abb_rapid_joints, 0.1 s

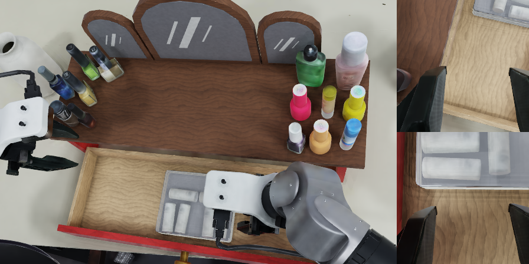R joints -44 -70 34 -33 31 49 54, 211 -94 66, 2 54 -84, 100 -5 -1, 40. L joints -88 89 -59 -14 -50 40 -66, 266 134 173, 11 -55 -83, -99 -17 -2, 37. Camera 95 -189 709, 34 25 -91, 9 -97 -23
T_ROB_R: MoveAbsJ [-43.7,-70.0,34.1,-33.3,30.7,48.7,53.9], vmax, fine, tool0;
T_ROB_R: g_MoveTo 39.6;
T_ROB_L: MoveAbsJ [-88.0,88.8,-59.0,-13.6,-50.3,40.2,-66.4], vmax, fine, tool0;
T_ROB_L: g_MoveTo 36.7;

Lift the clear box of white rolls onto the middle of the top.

T_ROB_R: g_MoveTo 40.3;
T_ROB_L: MoveAbsJ [-82.4,87.1,-60.3,-20.7,-51.2,37.2,-57.8], vmax, fine, tool0;
T_ROB_L: g_MoveTo 37.7;
